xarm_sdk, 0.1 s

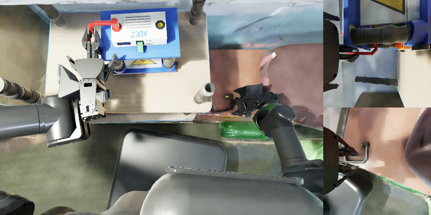R 339 -290 -274, -2 27 -96, -97 -26 -5, 32. L 452 262 191, 100 9 2, -9 100 2, 11. Camera 168 55 730, 16 1 -99, 5 -100 0
right.set_servo_cartesian([338.9, -289.7, -273.9, -176.9, 15.1, -74.3])
right.set_gripper_position(263)
left.set_servo_cartesian([452.4, 261.8, 190.6, 54.6, 88.4, 60.0])
left.set_gripper_position(86)

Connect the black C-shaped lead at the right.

right.set_servo_cartesian([338.8, -289.5, -274.0, -176.9, 15.2, -74.3])
right.set_gripper_position(260)
left.set_servo_cartesian([451.7, 260.6, 185.5, 53.8, 88.3, 59.1])
left.set_gripper_position(0)
